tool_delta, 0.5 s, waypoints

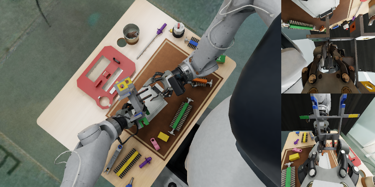R 28 884 157, -87 5 -50, -49 -25 83, 54. L 2 943 115, 64 54 55, -49 -26 83, 5. Camera 1109, 0 98 17, 100 0 0

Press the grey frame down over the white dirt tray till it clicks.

R500501509500500499458 L500500500500500500495
